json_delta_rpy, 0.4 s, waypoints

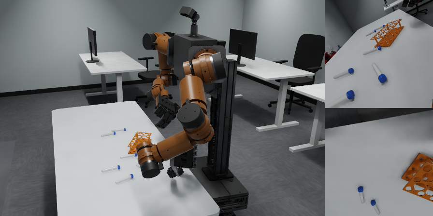R 244 35 105, 34 -10 -93, -67 -72 -16, 42, tips -95 -76 147, -97 -117 151, -75 -136 149, -37 -90 43, -19 -109 35. L 283 468 60, 36 -69 -63, -82 -56 14, 42, tips -95 77 146, -98 119 151, -74 136 148, -37 91 42, -19 109 35. Base. Head 0 60. Camera 692 1784 886, -23 -91 -34, -97 25 0

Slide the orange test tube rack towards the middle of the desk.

{"right": {"thumb": {"thumb_x": -0.2, "thumb_y": -0.4, "thumb_z": -0.4}, "index": {"index_x": -0.1, "index_y": -0.2, "index_z": 0.1}, "middle": {"middle_x": -0.4, "middle_y": -0.6, "middle_z": 0.1}, "little": {"little_x": -0.2, "little_y": -0.2, "little_z": -0.4}}, "left": {"position": {"x": 0.2, "y": 0.0, "z": -0.3}, "grip": 0.27, "thumb": {"thumb_x": -0.5, "thumb_y": -0.2, "thumb_z": 0.3}, "index": {"index_x": 0.2, "index_y": -0.4, "index_z": -0.5}, "middle": {"middle_x": 0.0, "middle_y": 0.0, "middle_z": -0.1}, "ring": {"ring_x": -0.1, "ring_y": 0.1, "ring_z": -0.1}, "little": {"little_x": -0.3, "little_y": 0.2, "little_z": -0.8}}, "base": {"forward": 19.7, "left": -1.1, "turn_left": -0.1}}
